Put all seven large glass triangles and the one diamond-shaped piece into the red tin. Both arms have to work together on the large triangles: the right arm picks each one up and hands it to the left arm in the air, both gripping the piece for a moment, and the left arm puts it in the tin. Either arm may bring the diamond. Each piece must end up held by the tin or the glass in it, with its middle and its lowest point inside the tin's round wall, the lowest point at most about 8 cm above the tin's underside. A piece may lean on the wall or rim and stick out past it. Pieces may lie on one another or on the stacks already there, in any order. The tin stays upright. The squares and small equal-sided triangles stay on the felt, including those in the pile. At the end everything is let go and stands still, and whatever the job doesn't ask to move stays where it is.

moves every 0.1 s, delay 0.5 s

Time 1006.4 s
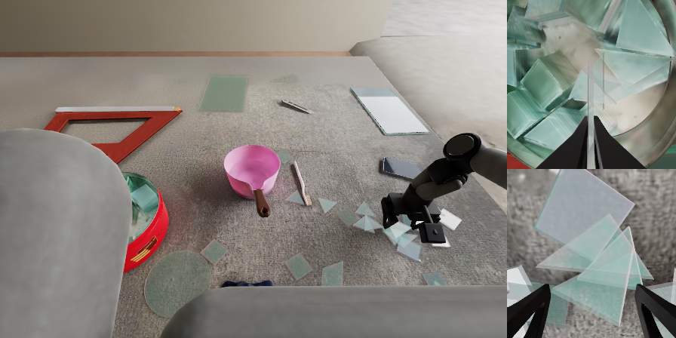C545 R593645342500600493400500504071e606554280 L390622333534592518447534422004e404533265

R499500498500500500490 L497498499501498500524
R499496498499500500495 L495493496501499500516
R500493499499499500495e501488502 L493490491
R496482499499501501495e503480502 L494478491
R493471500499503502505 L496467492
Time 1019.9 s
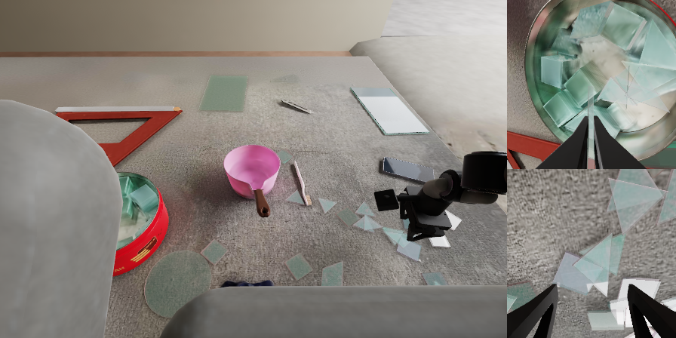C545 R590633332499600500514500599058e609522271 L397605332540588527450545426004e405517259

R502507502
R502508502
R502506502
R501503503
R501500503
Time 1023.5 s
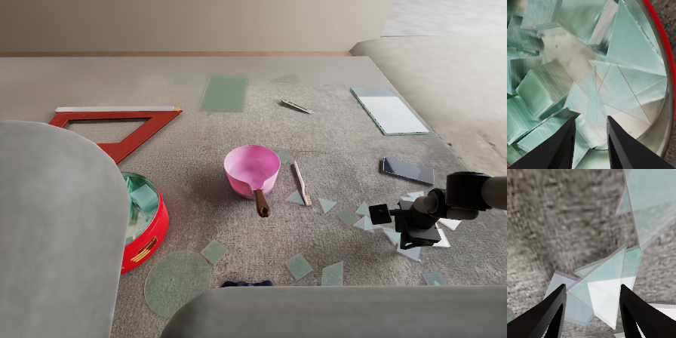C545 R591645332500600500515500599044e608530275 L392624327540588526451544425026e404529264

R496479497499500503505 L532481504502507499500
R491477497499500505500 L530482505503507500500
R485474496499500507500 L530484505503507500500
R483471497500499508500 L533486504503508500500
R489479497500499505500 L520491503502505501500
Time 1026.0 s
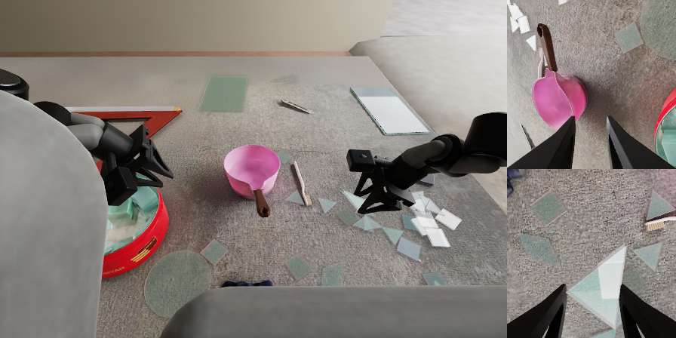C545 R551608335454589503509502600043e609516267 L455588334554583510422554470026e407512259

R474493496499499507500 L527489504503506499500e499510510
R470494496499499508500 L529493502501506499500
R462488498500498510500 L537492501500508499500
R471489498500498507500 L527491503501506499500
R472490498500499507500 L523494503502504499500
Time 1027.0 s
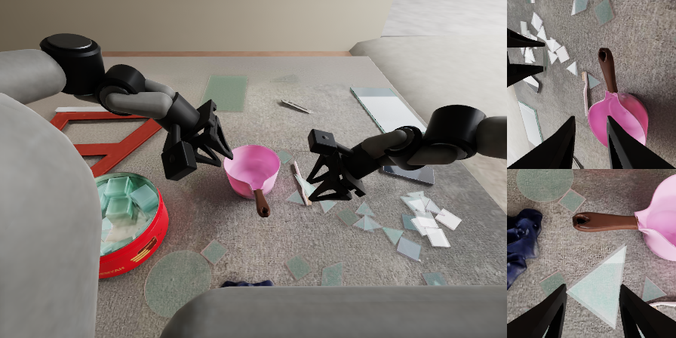C545 R524599336434575502504500600043e608523274 L483578337558582501419558494026e409520271

R477491498500498506500 L505504501
R481492498500498505500 L506504500
R485494499499499505500 L505504499
R488495499499500504500 L504504499
R491497500500500503500 L503503498
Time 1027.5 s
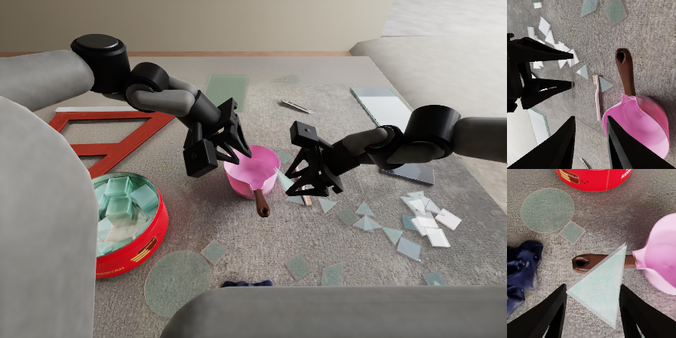C545 R511595337425567502502500600043e606527279 L491578338559581500419559499026e410523276

R492497500 L502502499
R491496500500500502500 L501502499
R492496500499500502500 L501502499
R494497500499500502500 L501502499
R497499499e501506500 L501502499
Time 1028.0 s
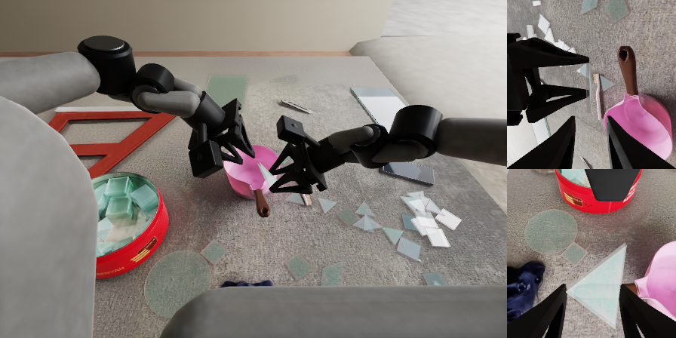C545 R503592336421561500500500600043e605530282 L493579339558581500419558499026e411524277

Re501505499 L501502499
R499501497 L501502499
R499501496 L501502499
R500501497
R500501497
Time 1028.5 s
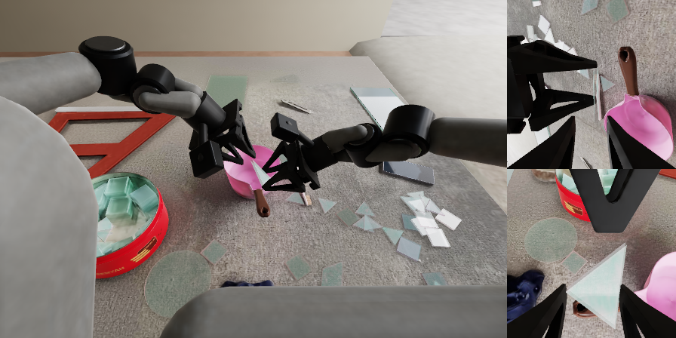C545 R500591337419558500500499600043e604531283 L493579338558581500419558499026e411524277

R500500497
R500500497
R500500497
R500500497
R500500497
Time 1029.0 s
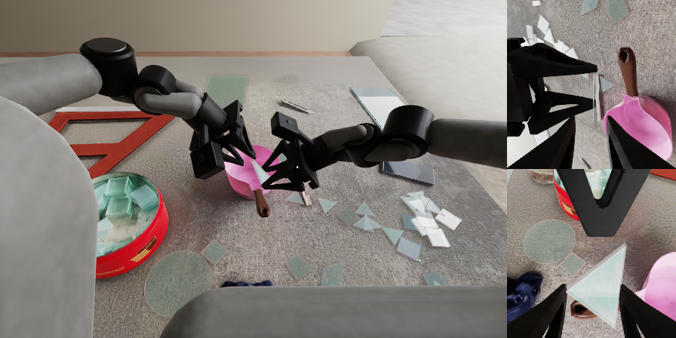C545 R500591337418558501500500600043e604533283 L493579338558581500419558499026e411524277

R500500498
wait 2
L502503500501501500500
L504507500
L509513500
L513517501
L513517499
L512514499
L508508500
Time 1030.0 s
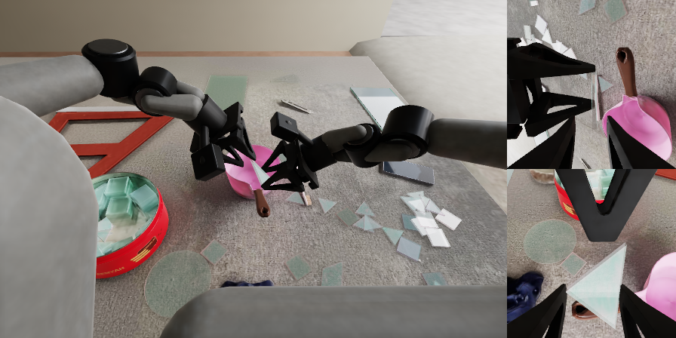C545 R500591337418558500500500600043e604533283 L493581338557582501418557500026e411525277

L506504500
L503501500500500499495
L501499500500500499495
L501499500500500499490
L501498500500500499490
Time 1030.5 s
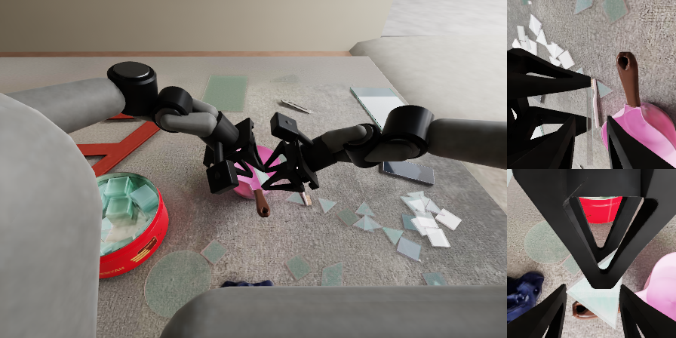C545 R500591337419558500500500600043e604533283 L498589339557582501418557500026e412531280

L501498500500500499491
L501498500500500499494
L500498500500500499495
L500498500500500499495
L501498500
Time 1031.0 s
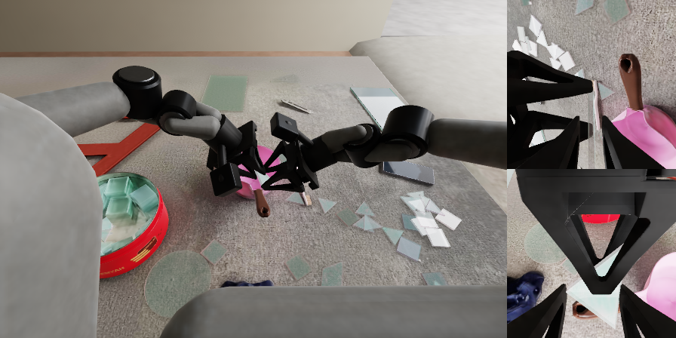C545 R500591337419558500500500600043e604533283 L499590338557582500418557500016e412532281

L501498500
L501498500
L501498500500500499505
L501498500
L501498500
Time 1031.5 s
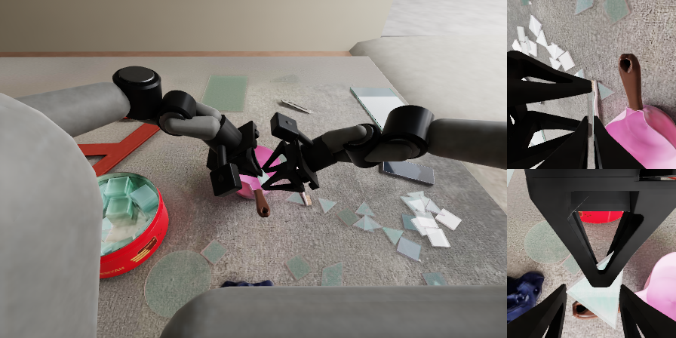C545 R500591337419558500500500600043e604533283 L499590339557582501418557500004e412532281

L500498500
R500499500500500500516 L500498500
R500499500500500500516
R500499500500500500512
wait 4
R504497500
R507495500
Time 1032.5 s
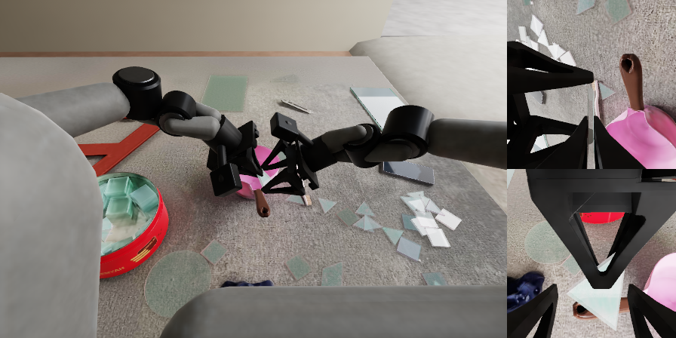C545 R500591337418558500500500600059e604532283 L499590339558581501419558500004e412532281

R518491500 L493501500
R526486501501500499500 L486503500
R535488502501500497500 L474506500499497501500
R538492500501500495500 L466507501499494501500
R533496499501501495500 L467507500499494502500
R532497499501500495500 L466506499498493502500
R535499497501499494500 L464505498498492501500
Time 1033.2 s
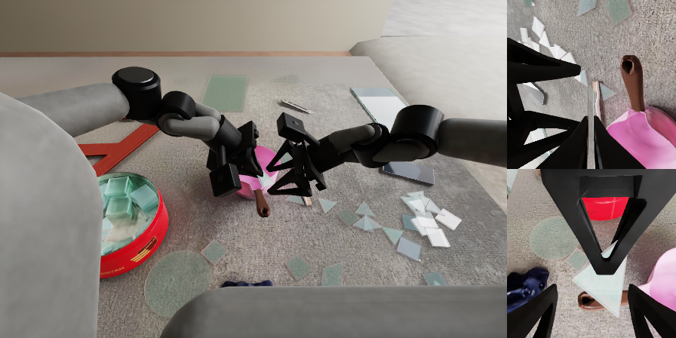C545 R504590336419559499499501600059e606530280 L499589338559581500419559501004e412531280

R540501498501500493500 L460506498498491501500
R526500499501500496500 L473504499499494501500
R524501498501500496500 L474504499498494501500
R530502497501499495500 L468504499498492501500
R540502497501500493500 L459505498498490502500
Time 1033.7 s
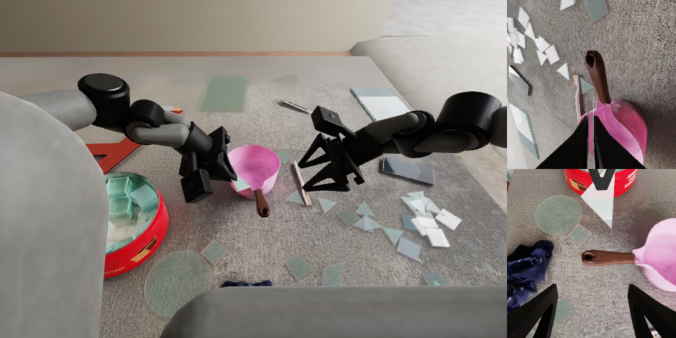C545 R521587335424565498499501600059e610521271 L484592338558582504419558491004e408527273

R528502500501501495500 L471504499498493502500
R528502500500501495500 L472504499498493501500
R532502498500500494500 L468505498498492501500
R542502498501500493500 L458506497497490501500
R529501499501501495500 L472504497498494501500
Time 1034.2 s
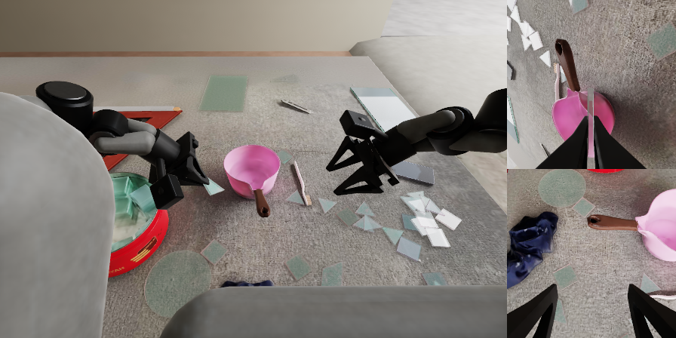C545 R535588333430571498498500600059e611515263 L470594337556582508420557480004e406522266

R528502499500501495500 L473505497498494501500
R532502498500500494500 L469504497498492501500
R541503498501500493500 L459506497497490502500
R529501500501500495500 L472504497497493501500
R527500499501500495500 L475504496497494500500
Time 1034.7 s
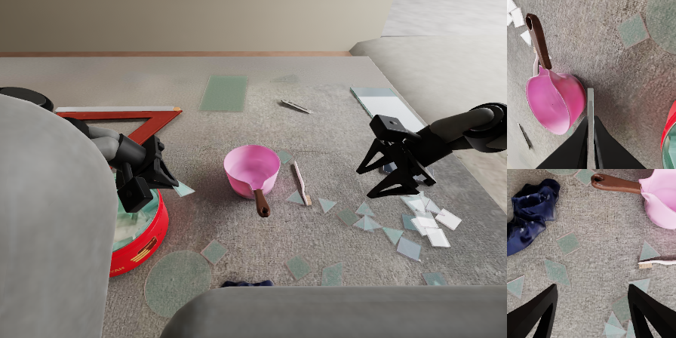C545 R550589332437578498498500600059e611510257 L454596337554583513423555467004e406518261

R532501498501500494500 L470504496498492500500
R542501498501500493500 L460506497497490501500
R530500500501500495500 L473503498498493501500
R525499500501500496500 L475504497498494500500
R527500498501500495500 L470503498499492500500
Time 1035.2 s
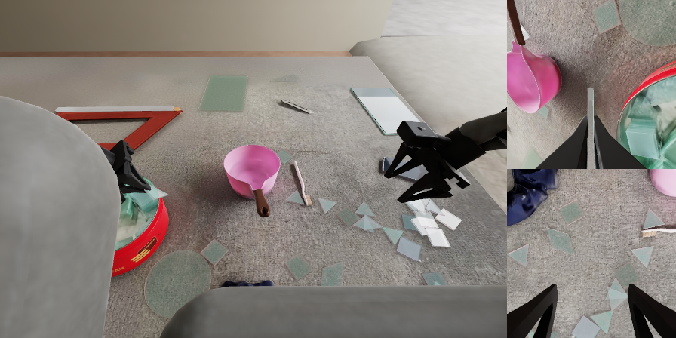C545 R564590330444583498497501600059e611507253 L440598336551585517427552457004e405515258

R535501498501500494500 L459505498498490501500
R525500499500500496500 L474502498498493501500
R515500500500500497500 L475502499498493500500
R511500500 L470503499498492500500
R514500500501500498500 L461506497497491501500
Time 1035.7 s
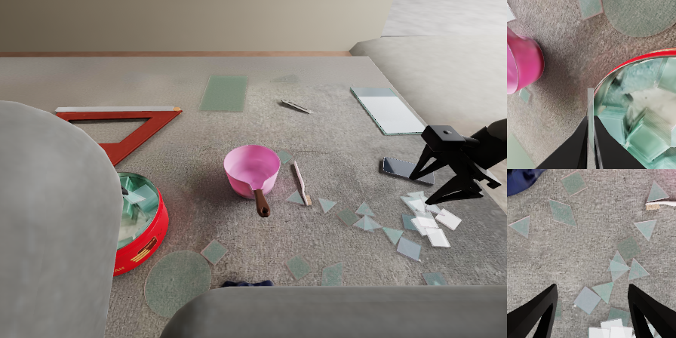C545 R577591329452588498496500600059e611505250 L426601334548585520432551446004e405515257

R513500500 L477503498498494500500
R507499500 L481502499499495500500
R504499501 L481503499499495500500
R503499501 L478503499498495501500
R503499501 L484503499498496500500
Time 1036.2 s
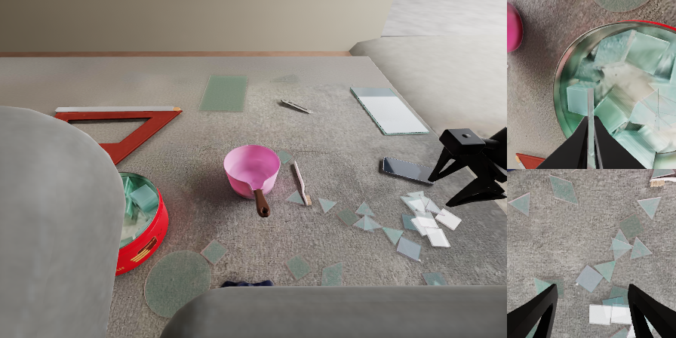C545 R586591328457590498496500600059e610505249 L410603333544587524440548435004e405516258

R503499501 L489502500499497500500
R503499501 L491502499499497500500
R503499501 L492501500
R503499501 L492501500499498500500
L492501499
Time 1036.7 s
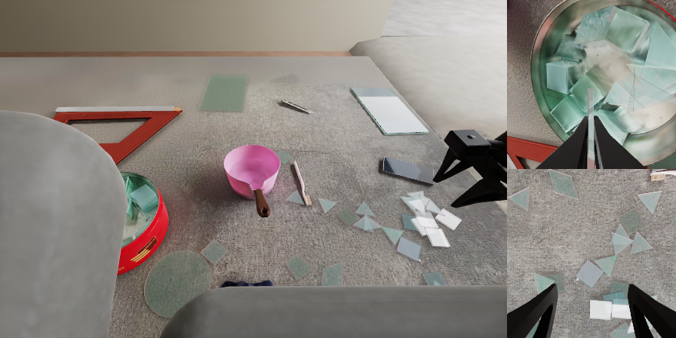C545 R588591328457590498496500600059e610504249 L399604333541588526446546429004e405518259

L493501499499498500500
L493501500
L496501500
hold
hold
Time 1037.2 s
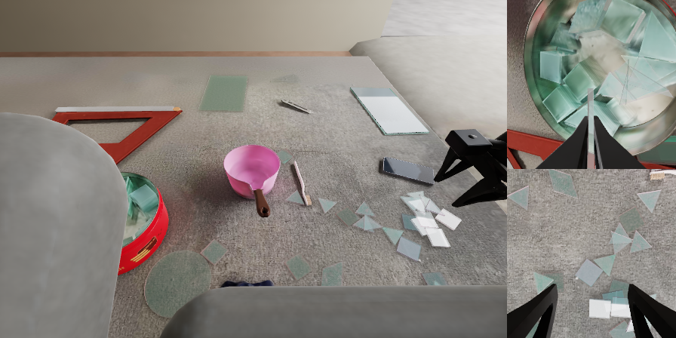C545 R588591328458591499496500600059e610504249 L394605333540588526449545426004e404520260

hold
hold
hold
hold
L499510500
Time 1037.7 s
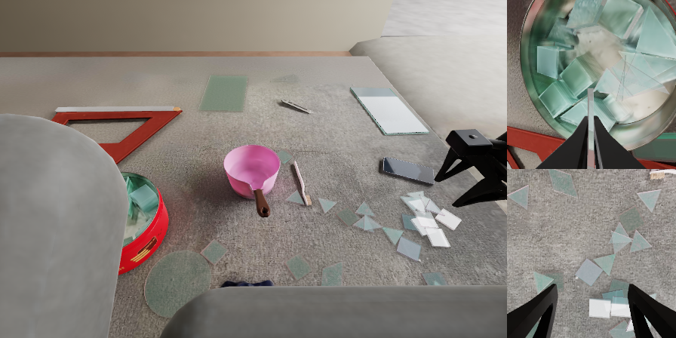C545 R588591328458591499496500600059e610504249 L393605333539588527451545425004e404521260

L499520499
L501532498
L500537500
L500532501
L500526501
L500521502
L498515503
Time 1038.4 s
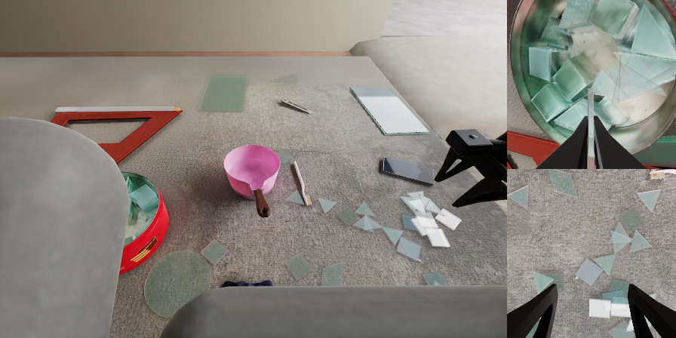C545 R588591328458591499496500600059e610504249 L392610332539588526450544425004e404524262

L500511502
L498503500501499500524
L496498499501499501524
L494494495501499501516
L491491492
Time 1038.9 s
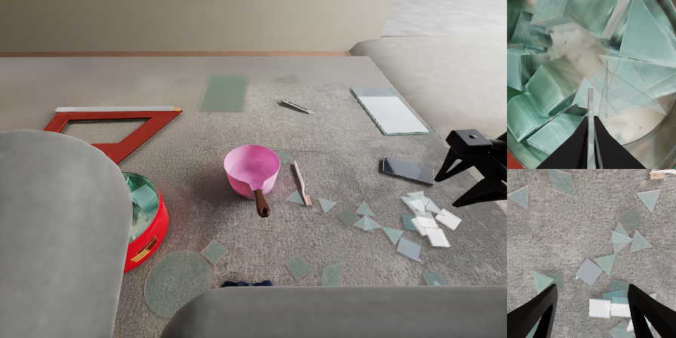C545 R588591328458591499496500600059e610504249 L392625331540588525450544425004e404533264

L492480491
L494470492
L500457496
L503448500501501502500
L516459499501504503536
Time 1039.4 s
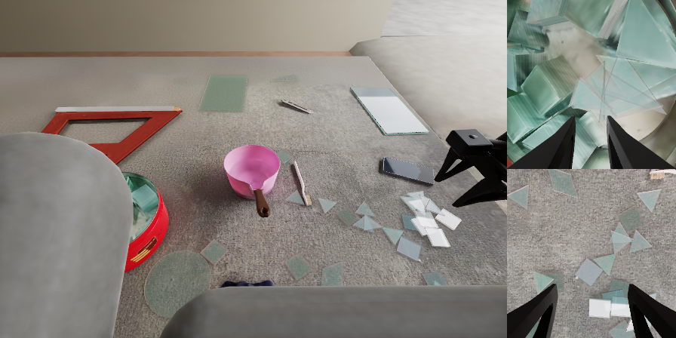C545 R588591328458591499496500600059e610504249 L391624331540588527451545425026e404532264

L526475497501506503536
L522488498501504503523
L523495497501505503506
L527498496501506504500
L534499497501507505500
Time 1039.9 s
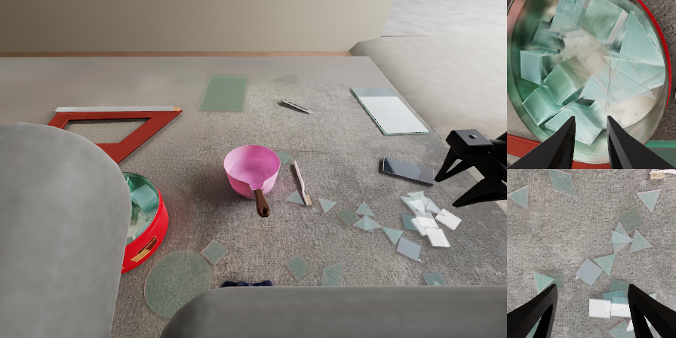C545 R588591328458591499496500600059e610504249 L392609328539588526449544426033e404521259

L522500498501504504500
L520499497501504503500
L524501496501505505500
L536501496501508504500
L523500498501505503500
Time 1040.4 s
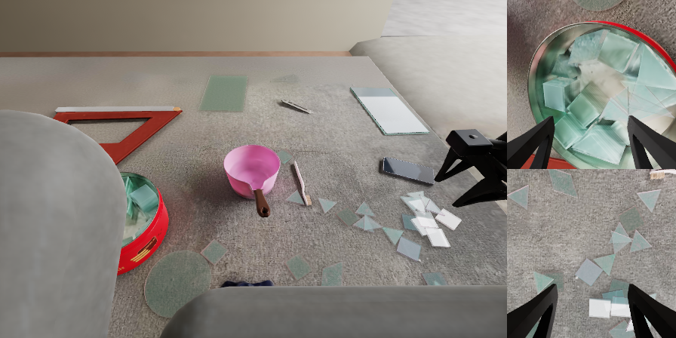C545 R588591328458591499496500600059e610504249 L408605326539590522440542433061e406512254

L521500498501504503500
L526501497501505505500
L536501496501507504500
L523500498501505503500
L522501498501505503500
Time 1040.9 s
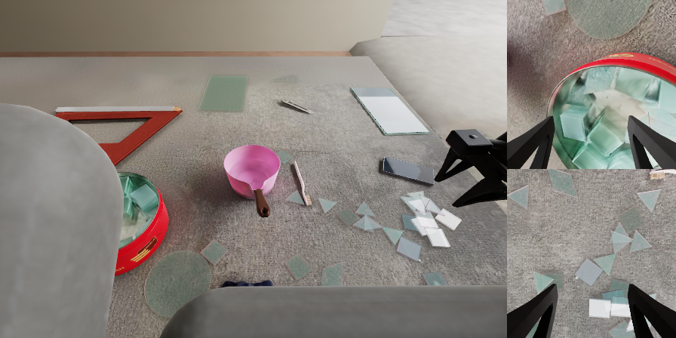C545 R588591328458591499496500600059e610504249 L423606324536591519431540440062e407509252

L529502498501506504500
L540502496501508503500
L526500499501505502500
L524500499501504502500
L529501499501505503500
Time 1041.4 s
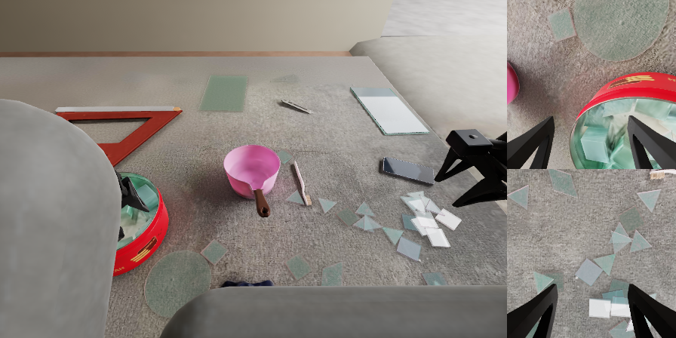C545 R588591328458591499496500600059e610504249 L435607323532593516423536447062e407508251

L540502496501508503500
L526501498501505502500
L525501498501505502500
L530502498501506503500
L541501496501508503500
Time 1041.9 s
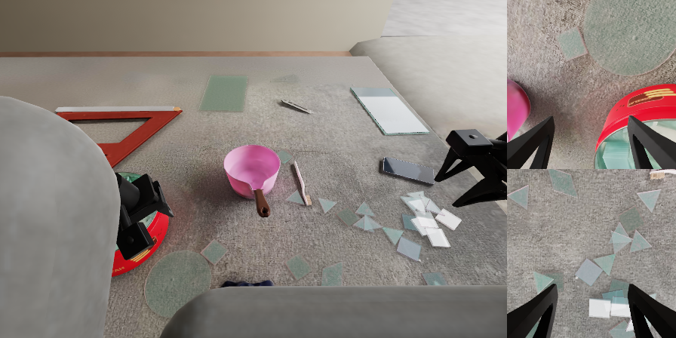C545 R588591328458591499496500600059e610504249 L449608321529595513416532455062e407510252

L528500498501505502500
L526501497501504502500
L531503497501505503500
L542502495501508502500
L529501496501506501500e506508517
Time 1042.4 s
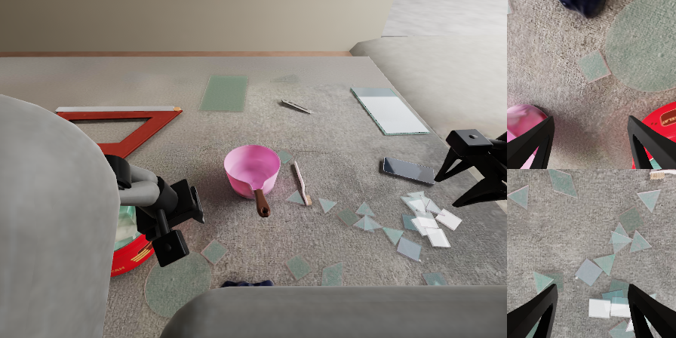C545 R588591328458591499496500600059e610504249 L464609319525596510410527466062e406515256

L527502496500505501500e508505518
L530498504503506503500
L539496504503507503500
L529500496501505501500
L528500496501505501500
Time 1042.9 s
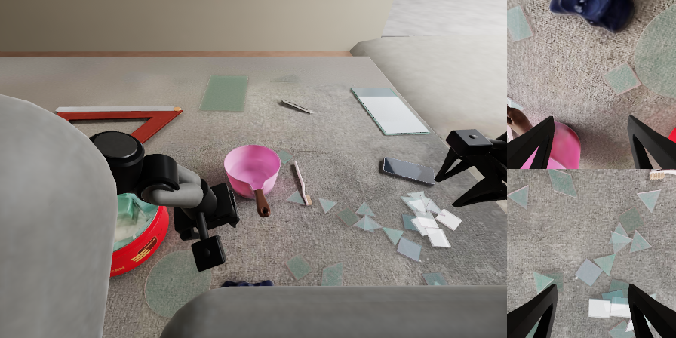C545 R588591328458591499496500600059e610504249 L480611317522597509406523476062e406523264

L531502496500506503500e516510527
L540502494500508503500e521512533
L527499499501506502500
L528498501502505502500
L530502499501505503500
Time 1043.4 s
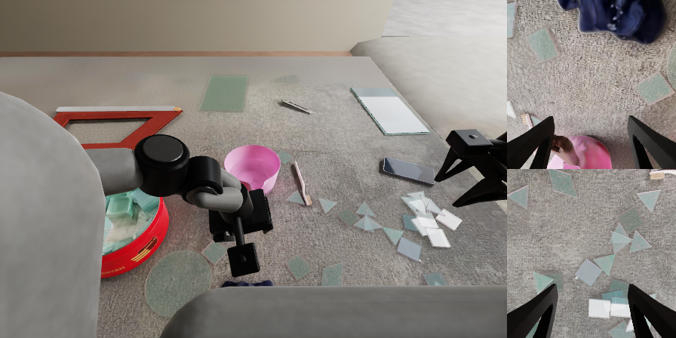C545 R588591328458591499496500600059e610504249 L493611317518598508403519486062e410530274

L540501495501508502500
L528501495501505502500e521505521
L525505496501505503500e523505520
L529508498501506503500
L537509496501508503500
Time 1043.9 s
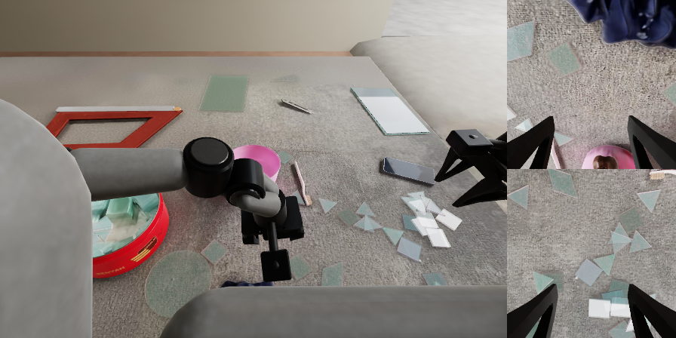C545 R588591328458591499496500600059e610504249 L508613315514599507401514496062e418536285

L524505496500505501500
L521512494500505502500
L523519496500506503500
L531523491500509503500
L521514492500506502500
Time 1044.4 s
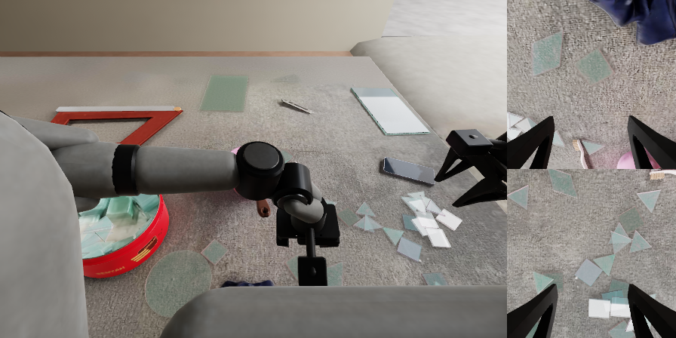C545 R588591328458591499496500600059e610504249 L523615314509599507401509508062e430543296

L517518494500505502500e522505507
L516524496500505502500e524507507
L518525495500506502500
L513513496500504500500
L507513495
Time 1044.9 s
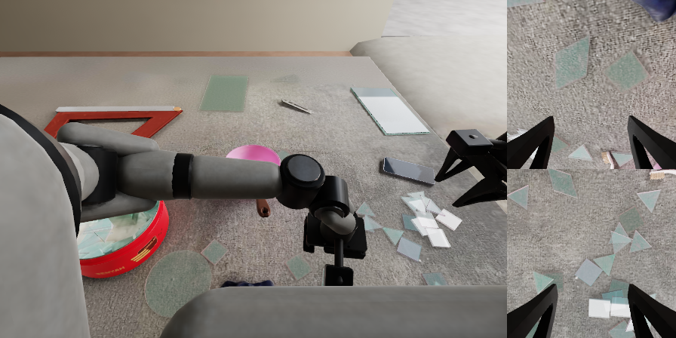C545 R588591328458591499496500600059e610504249 L535623313506600507402505518062e444550303

L503516497
L502517497500501501500
L503513495
L503510497
L502509497
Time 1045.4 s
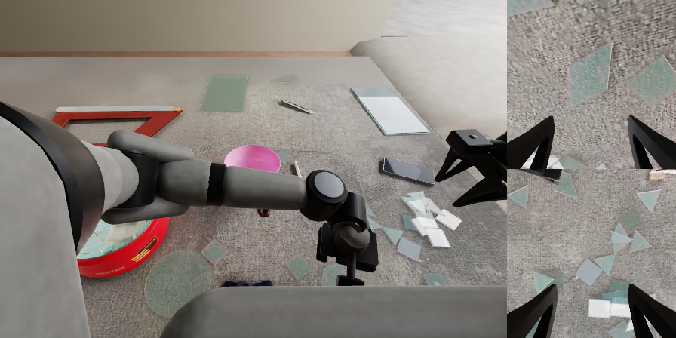C545 R588591328458591499496500600059e610504249 L542632312503600506403501524062e453555305

L501508497
L501508496
L500509497
L500508497
L500504497
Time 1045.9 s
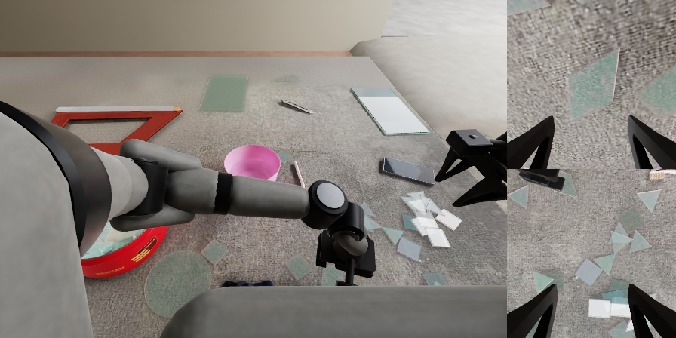C545 R588591328458591499496500600059e610504249 L542638312502600507403500524062e455558305

L501502497
L500501497
L500501498
L500501498
L500501498
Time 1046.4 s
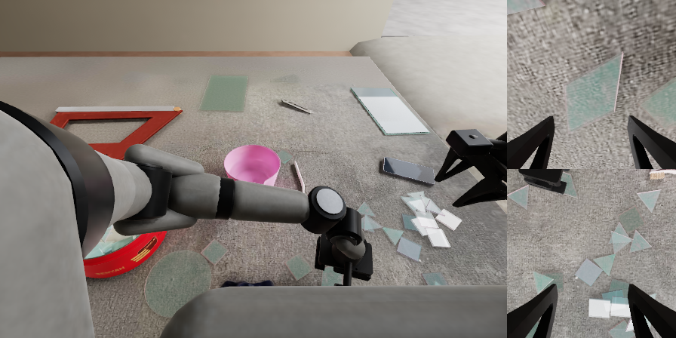C545 R588591328458591499496500600059e610504249 L542642311502600507403500524062e456559304

L500501498
L500501498
L500501498
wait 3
L499503498500501500500
L498506497
L498509496500502500500
L499510497
L499508498
L500505499
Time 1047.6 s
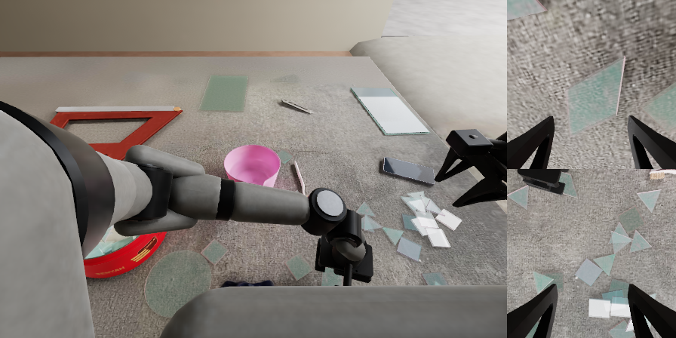C545 R588591328458591499496500600059e610504249 L543642311502600507403501525062e456560304

L500502500500500500495
L500500500500500500495
L500500499500500500490
L500500499500500500490
L501500499500500500490
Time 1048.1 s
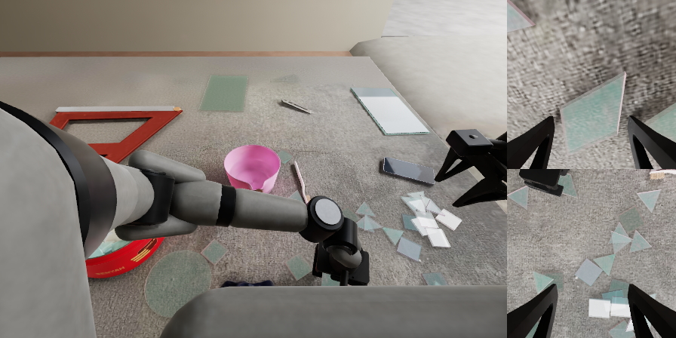C545 R588591328458591499496500600059e610504249 L542647309503600507404501527062e457561303

L501500499500500499490
L500500500500500500490
L499499499500500500495
L499499499500500500495
L499496500500500500495
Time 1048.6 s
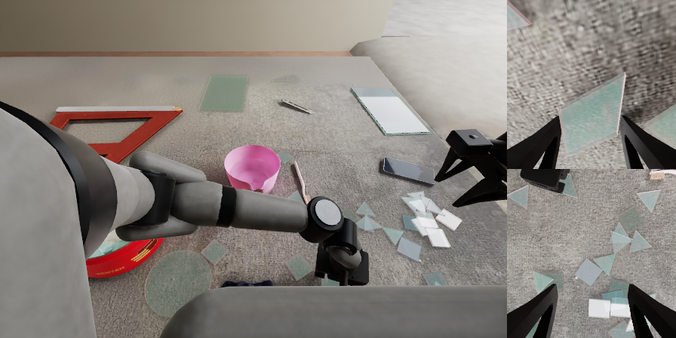C545 R588591328458591499496500600059e610504249 L542647310502600507404500527048e457561303

L499492500500500500505
L497480501500498500500
L494471502500497501500
L488458507500492501500
L483451510500489500500
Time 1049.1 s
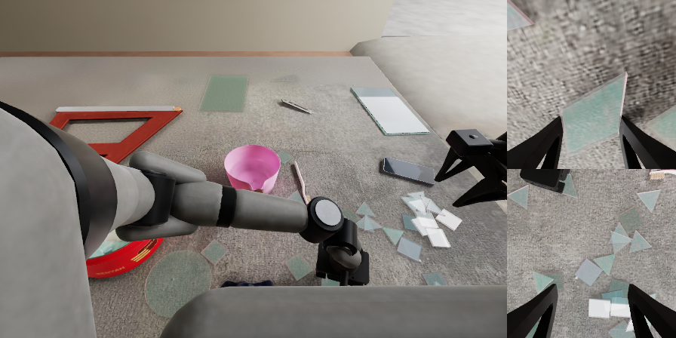C545 R588591328458591499496500600059e610504249 L542647310503600507404501527047e457561303

L477447511501486501500
L473445511501484501500
L468450510500484501500e469458494
L463458511500484501500e468454490
L459474513501486501500
